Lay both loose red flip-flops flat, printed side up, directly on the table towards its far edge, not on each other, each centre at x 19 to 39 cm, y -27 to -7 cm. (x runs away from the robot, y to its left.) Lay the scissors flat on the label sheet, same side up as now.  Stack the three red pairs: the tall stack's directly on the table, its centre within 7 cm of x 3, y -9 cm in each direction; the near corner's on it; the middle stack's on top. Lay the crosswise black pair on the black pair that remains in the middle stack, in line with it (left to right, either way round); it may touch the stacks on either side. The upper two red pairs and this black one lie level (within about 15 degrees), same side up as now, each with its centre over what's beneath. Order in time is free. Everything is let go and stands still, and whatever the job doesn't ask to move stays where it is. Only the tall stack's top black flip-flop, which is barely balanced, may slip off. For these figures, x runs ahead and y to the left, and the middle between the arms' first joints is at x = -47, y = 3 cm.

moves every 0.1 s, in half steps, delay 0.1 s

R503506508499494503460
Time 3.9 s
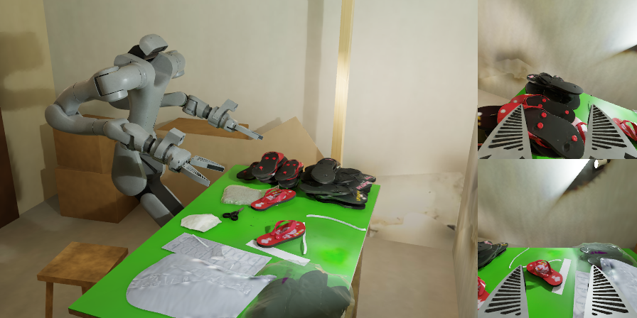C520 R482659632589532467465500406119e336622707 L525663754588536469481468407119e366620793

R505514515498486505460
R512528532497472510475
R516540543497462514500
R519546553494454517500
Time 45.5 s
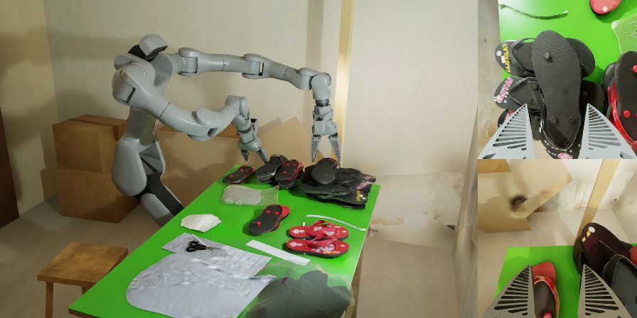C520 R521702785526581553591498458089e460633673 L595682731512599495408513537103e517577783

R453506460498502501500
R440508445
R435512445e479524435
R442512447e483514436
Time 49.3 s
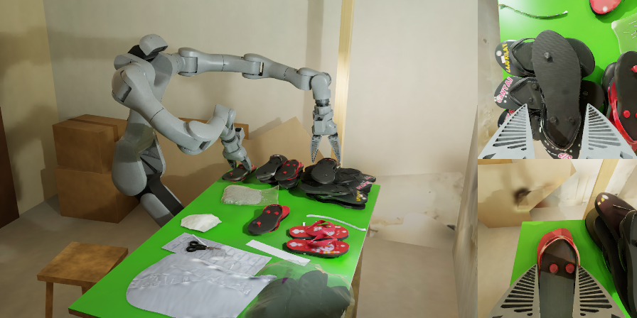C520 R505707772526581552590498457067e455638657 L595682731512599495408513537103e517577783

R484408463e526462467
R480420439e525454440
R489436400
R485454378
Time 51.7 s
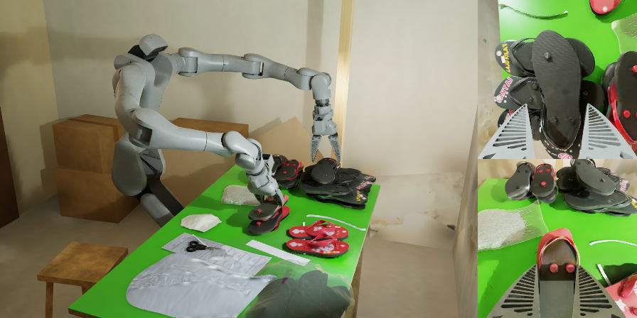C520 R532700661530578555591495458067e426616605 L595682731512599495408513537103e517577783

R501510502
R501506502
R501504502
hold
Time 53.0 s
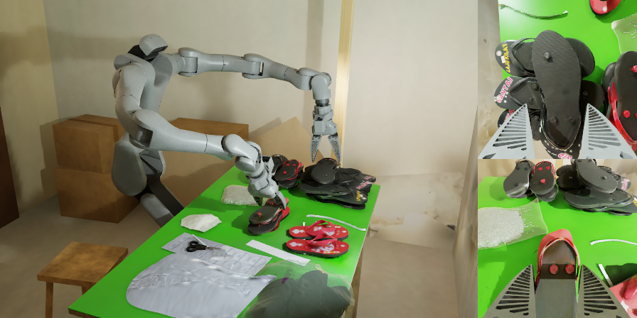C520 R532701662530578555591494458087e426617605 L595682731512599495408513537103e517577783

hold
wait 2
R497482499
R497466499
R503434501
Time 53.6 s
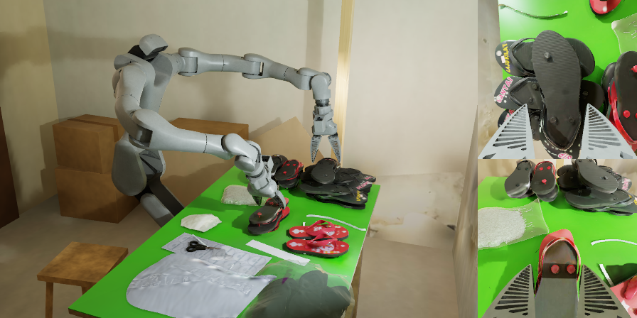C520 R532700662530578555591494458087e426616605 L595682731512599495408513537104e517577783

R507410506
R515420531
R520440554500498500500
R527464592
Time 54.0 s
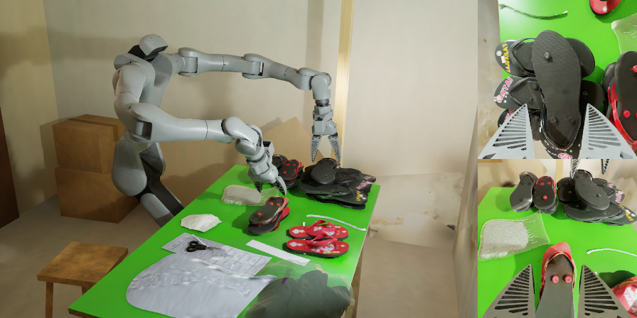C520 R533686667529579555591495459087e429612605 L595682731512599495408513537104e517577783

R536478617502496499500e566524540
R534486633e575532553
R527498637501496504500
R529496636502494506500
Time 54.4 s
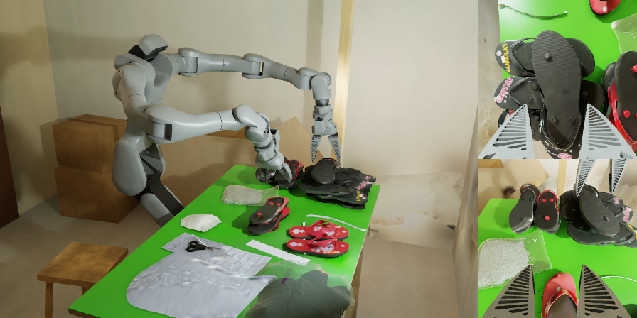C520 R539683687529578555591495460087e440615611 L595682731512599495408513537104e517577783

R535488636503496503500
R535488636501496502500
R531490638e571518600
R535494636501496502500e565516608
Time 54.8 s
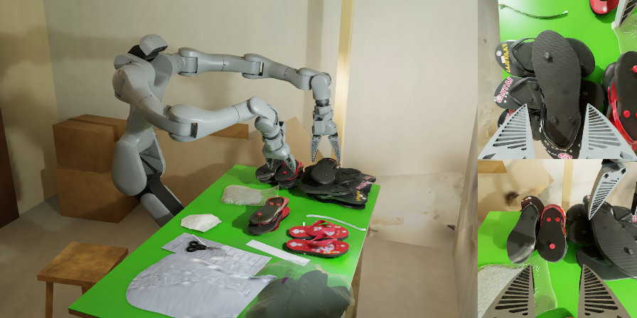C520 R548682716526579556593496462087e457618629 L595682731512599495408513537104e517577783

R533504637
R535510624503496501500
R536514610
R534512588
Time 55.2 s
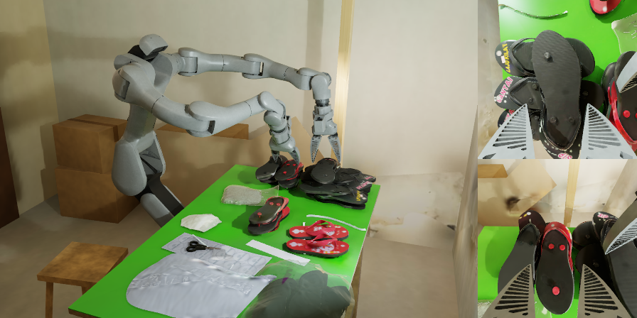C520 R555685740524579557593498463087e466619649 L595682731512599495408513537104e517577783

R527510575
R522508554
R516504543
R510502526
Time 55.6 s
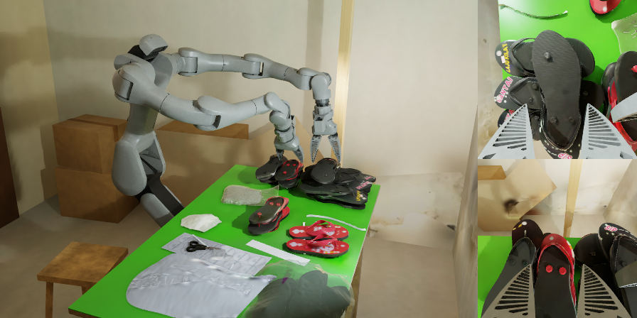C520 R560688751524578557593498464087e469618662 L595682731512599495408513537104e517577783

R506498517
R505498507
R501496504
hold
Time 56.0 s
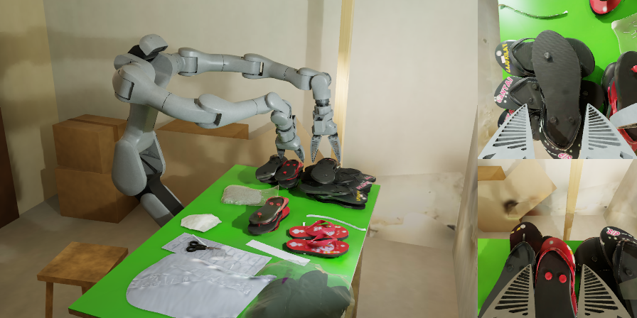C520 R560688753524578558593498464087e470617666 L595682731512599495408513537104e517577783

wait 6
R499512498
R496522495498498501500
R494534496
R494538500501498502500
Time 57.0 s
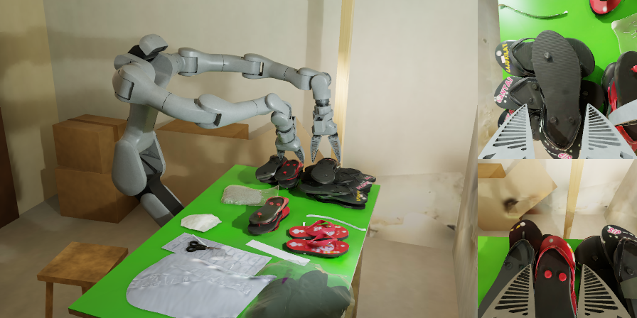C520 R560690752523579557594498465087e470618666 L595682731512599495408513537104e517577783

R494534502
R497528503
R498518505
R497512503
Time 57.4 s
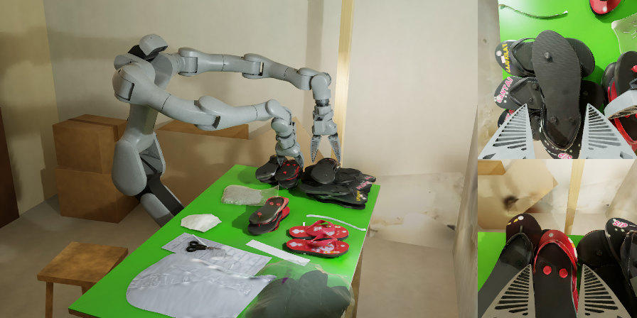C520 R560696752523579557594498465087e469620667 L595682731512599495408513537104e517577783

R497506503
R497506503
R497504503
R497504503
R497504503
R497504503
R497504503
R497502503
hold
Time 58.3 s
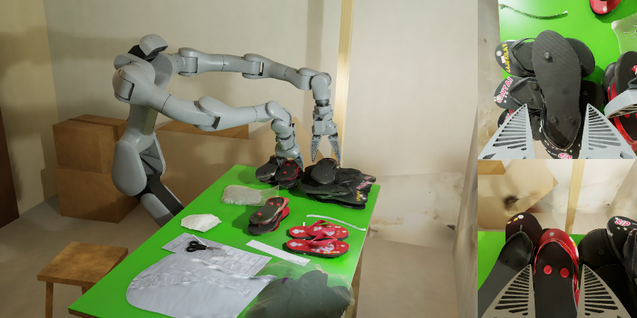C520 R559697752522579557594499465087e468620667 L595682731512599495408513537104e517577783

hold
hold
R500500500500500500460
R500500500500500500460
R500500500500500500460
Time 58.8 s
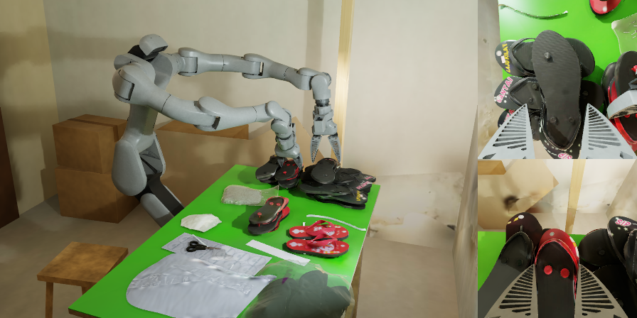C520 R559697752522579557594499465075e468620667 L595682731512599495408513537104e517577783

R500500500500500500460
R500500500500500500460
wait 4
R500484500
R500466500
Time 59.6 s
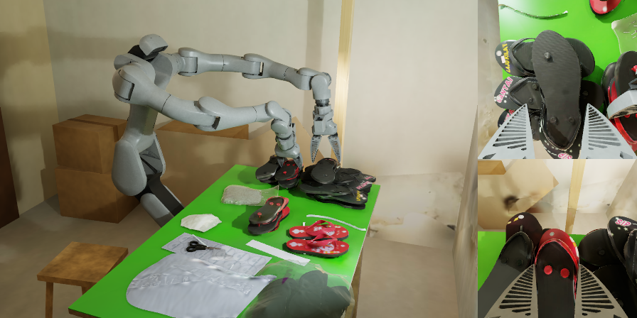C520 R559696753522579557594499466075e469620667 L595682731512599495408513537104e517577783

R500438489
R500418483
R492434448501502497490
R481456420
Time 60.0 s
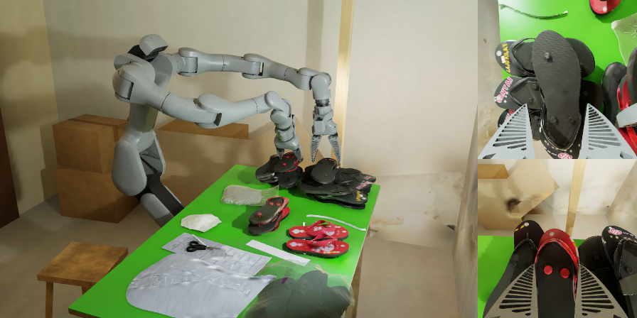C520 R558685751522579558594498466075e469617661 L595682731512599495408513537104e517577783

R474482384502504499490
R467494369504504499490
R464500360e436528389
R462498363504504499490e431524400
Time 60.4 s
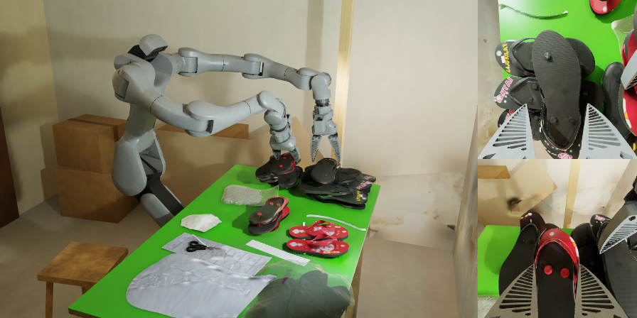C520 R552681729524577559594497465075e463619640 L595682731512599495408513537104e517577783

R461504363502506499490
R462502363
R464496366504504499490
R464494366503504497490
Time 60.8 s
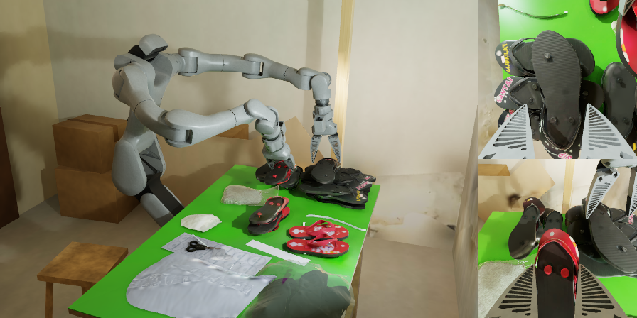C520 R545681703526576559593496463075e449621622 L595682731512599495408513537104e517577783

R461498363504504499490
R461496365504504499490e418498449
R465500376e426500461
R463514388502504499490
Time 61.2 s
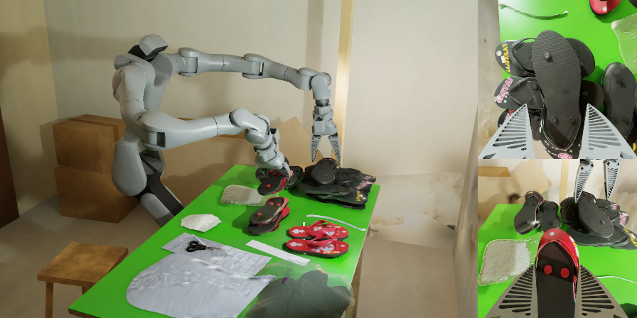C520 R537679677529574560592495462075e434619610 L595682731512599495408513537104e517577783

R479528418
R486544445
R493546475
R495542487
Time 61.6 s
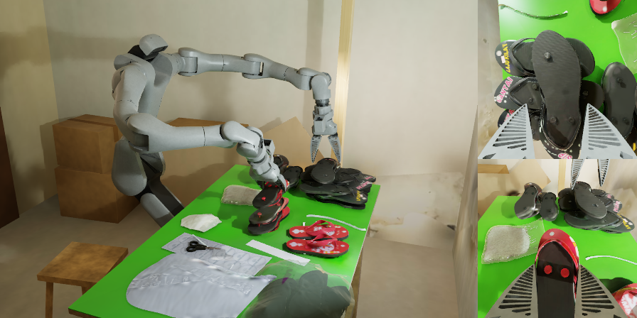C520 R533687663530574560592495460075e425620607 L595682731512599495408513537104e517577783

R499526496
R500516500
R502506499
hold
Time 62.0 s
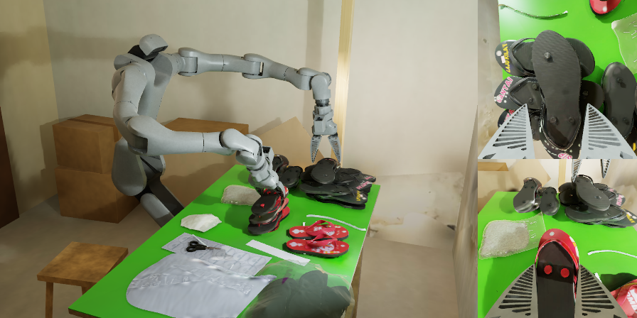C520 R532691663530574561592495460075e424622607 L595682731512599495408513537104e517577783

hold
hold
R504500499499500498523 L493514498501496504500
R502500499499500498523 L489528498503494509500
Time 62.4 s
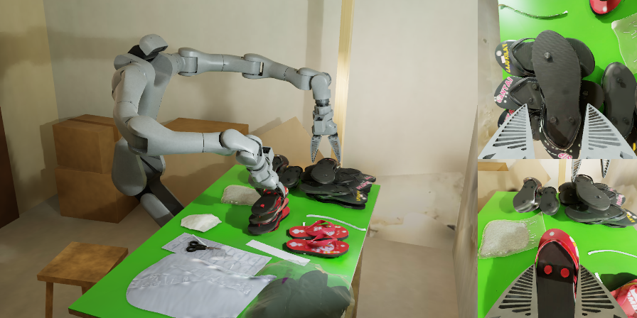C520 R533691662530574560592495460075e424622607 L595682731512599495408513536104e517578782

R500486500500500500521 L487540498503496509500
R500470500 L490540495
R501438496 L493532498e501494478
R501414496 L496522499e499486481
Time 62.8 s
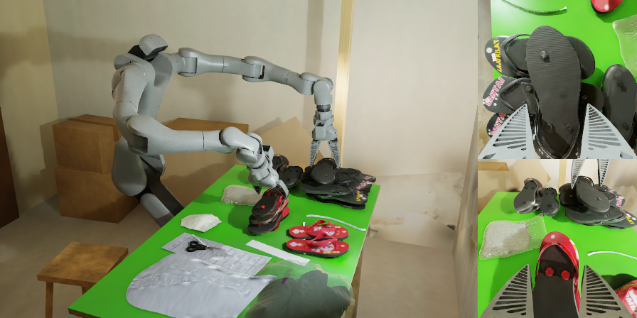C520 R532687663530574560592495461095e424621606 L593690731507600497406508534104e517579777

R494410479 L511490496
R487416464 L507492495
R484438455
R482456456 Le499486485
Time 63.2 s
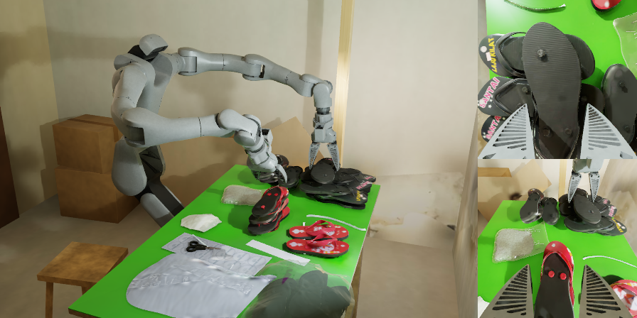C520 R530672658530574560592495461095e423615603 L593690731508600497406508534104e517578775

R483468466 Le498482484
R488474474 L511488494
R495480485 L506492493
R497484491e492478490 L501498497
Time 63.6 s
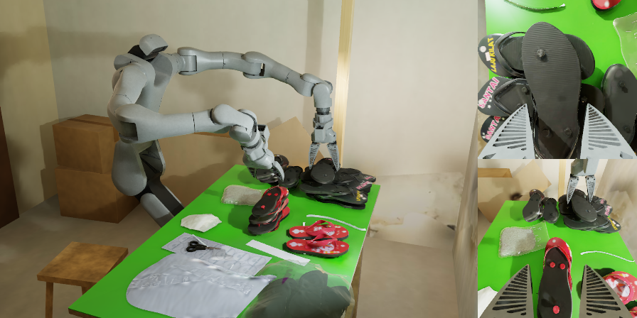C520 R527668652530574560592495461095e420611601 L593691731508600497406508534104e517575774

R500488494e495480491
R507484491 Le498492490
R503490497 Le498492490
R502496499 L506492493
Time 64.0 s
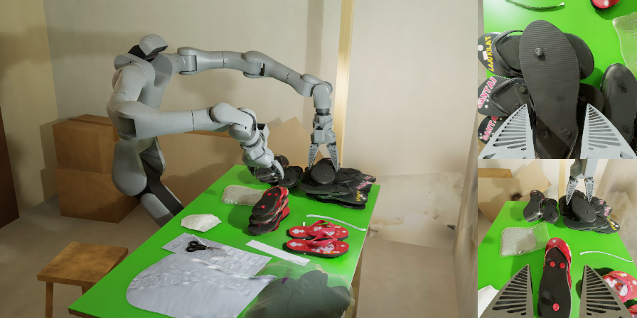C520 R527666651530574560592495461095e420609600 L592691732507600498406507534104e517575773

R502496499 L505496496
R500496500 L503498497
R500496500
R501496502
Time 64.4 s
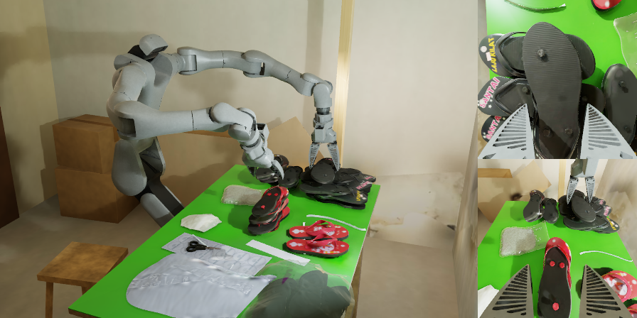C520 R527666651530574560592495461095e419609600 L593690731508600497406508534104e517574773

R501496502
R501496502
R501496502
R501496502
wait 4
L500500500500498500460
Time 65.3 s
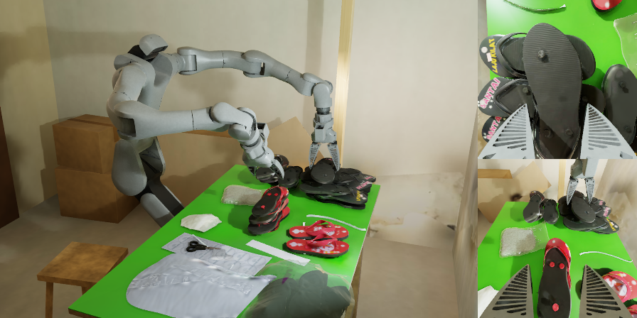C520 R527666651530574560592495460095e419609600 L593690731508600497406508534104e517574772

L500500500500498500460
L501500502500500500460
L501500502500500500460
L501500502500500500460
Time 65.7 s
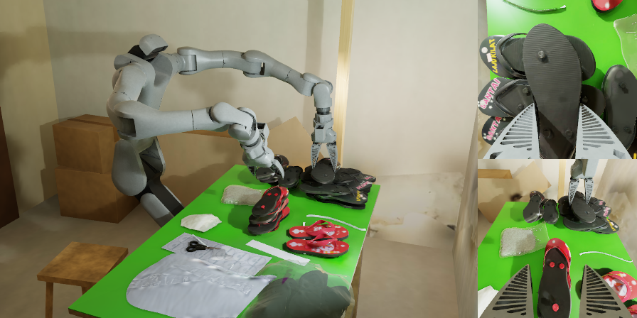C520 R527666651530574560592495460095e419609600 L593690731508600497406508534078e517574772

L501500502500498500460
hold
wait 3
L499484503
L499466503499500496490
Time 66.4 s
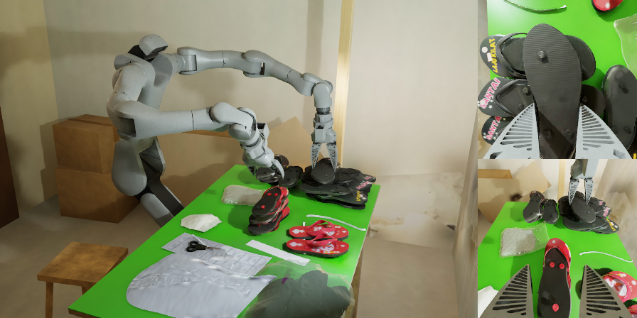C520 R527666651530574560592495460095e419609600 L593690731508600497406508534078e517574773

L482456509
L467454521
L438470540500498500490
L414488555501496504490e475456590
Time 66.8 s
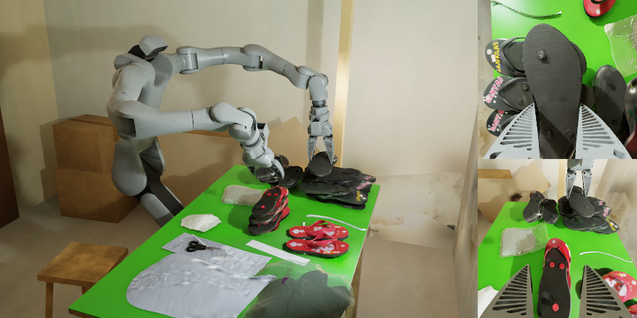C520 R527666651530574560592495460095e419609600 L588683733509600497406510534078e515568783

L397498568502496506490e467460591
L400488564501496504490
L411502554499496504490
L425516545499496504490
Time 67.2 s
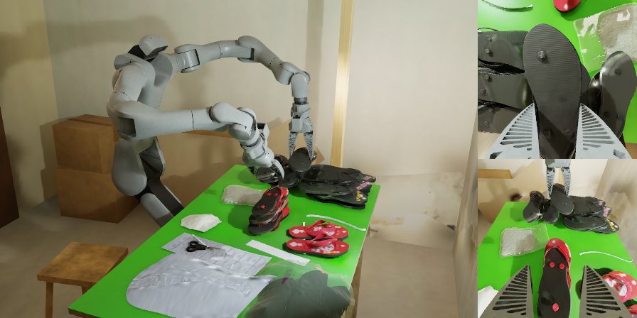C520 R527666651530574560592495460095e419609600 L568683746505600499405505531078e510562800

L451538529
L476554515
L486554507
L489546504
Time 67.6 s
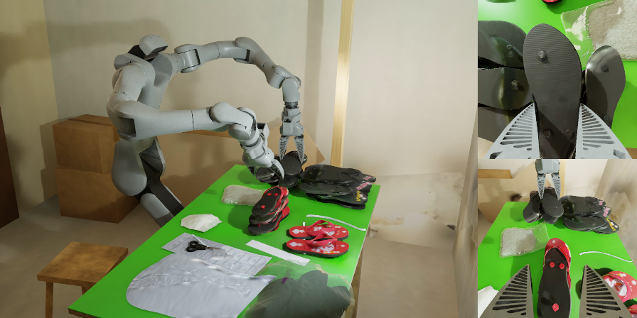C520 R527666651530574560592495460095e419609600 L560692751504600498405505530078e507565807

L494530500
L496520499
L495510498
L495504498e504494492
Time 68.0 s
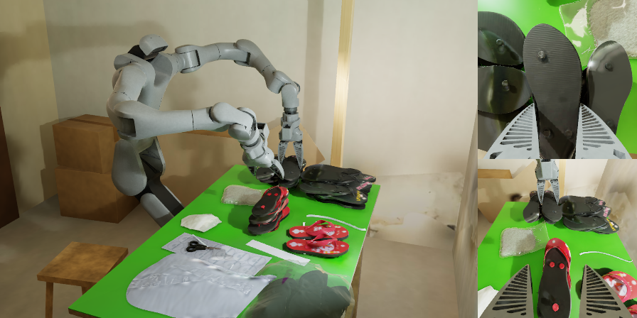C520 R527666651530574560592495460095e419609600 L559695752504600499404504529078e508567806

L497502497e502494493
L504496494
L503498497
L501498497
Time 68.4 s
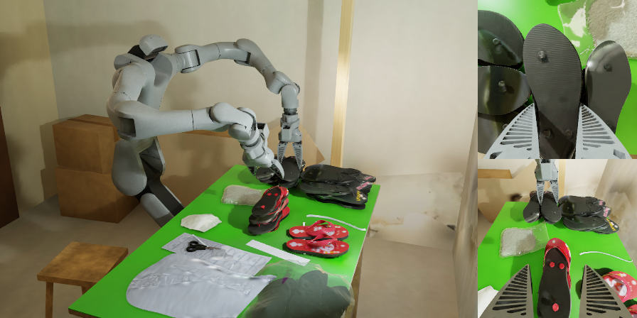C520 R527666651530574560592495460095e419609600 L558696752503600499404504529078e508566806

L501498497
L501498497
L501498497500502500514
L501498497500502500512
L502500499500502500511
hold
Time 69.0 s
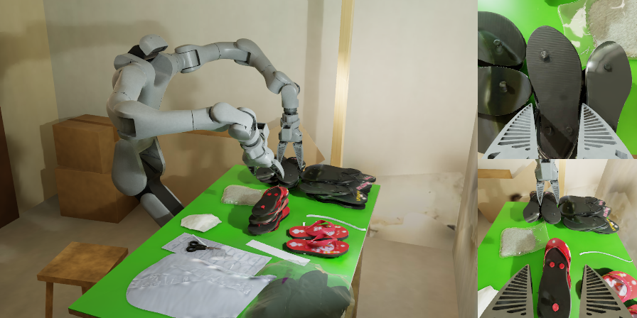C520 R527666651530574560592495460095e419609600 L559696751503600499405504530087e508566806

hold
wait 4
L500486500
L500472500
L500444500
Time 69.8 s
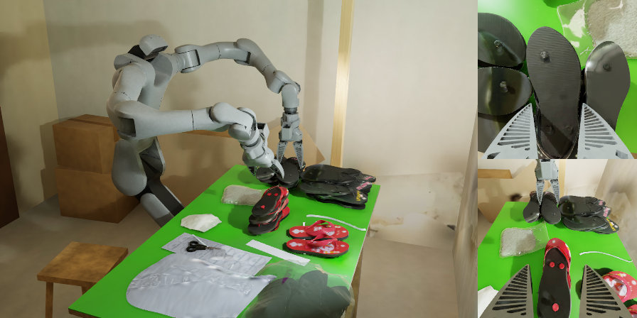C520 R527666651530574560592495460095e419609600 L559694751503600499405503530088e507564807

L500424500
L503416509498498494500
L504418516497498491500
L501432519497498491500
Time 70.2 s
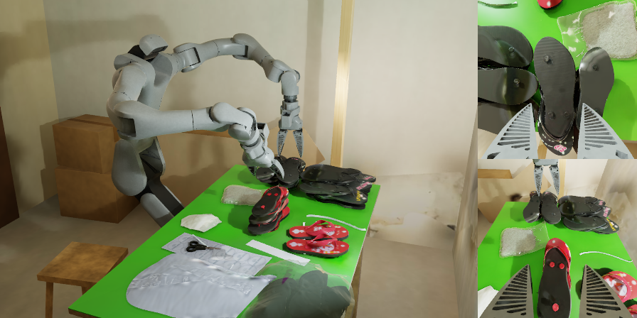C520 R527666651530574560592495460095e419609600 L558681752505600498405505531088e504559810

L501444519497498491500
L499460515497498492500e472474523
L500468511e478474515
L509468501498500494500
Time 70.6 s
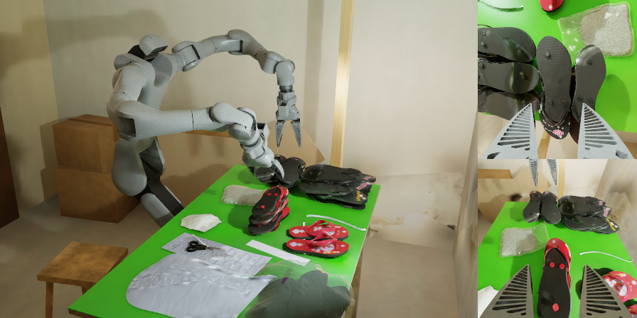C520 R527666651530574560592495460095e419609600 L558671757510599497405510529088e498555817

L500482500
L496494501
Le496490499
Le497490499
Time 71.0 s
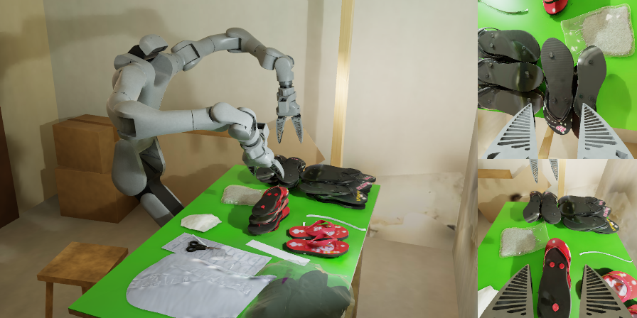C520 R527666651530574560592495460095e419609600 L558669757511599497405511530088e497554818

L504494494
L503498497
hold
hold
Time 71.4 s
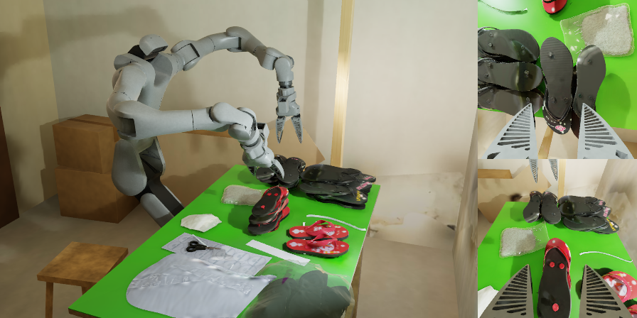C520 R527666651530574560592495460095e419609600 L558668757511599497405512530088e497553817

hold
hold
hold
hold
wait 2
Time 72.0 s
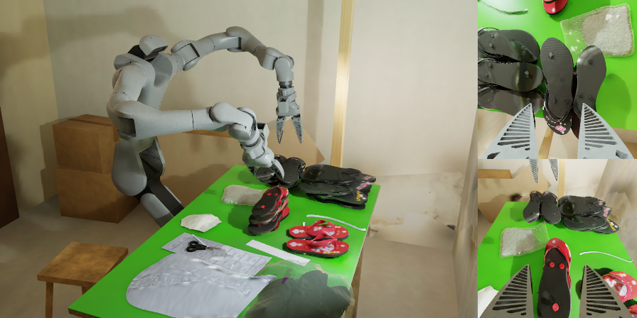C520 R527666651530574560592495460095e419609600 L558668757511599496405512530088e496553817

hold
hold
hold
hold
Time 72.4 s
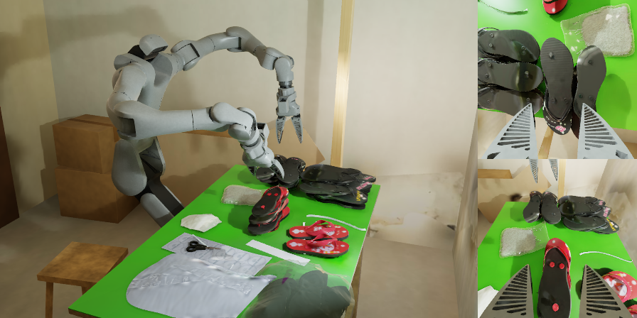C520 R527666651530574560592495460095e419609600 L558668757511599496405512530088e496553817

done
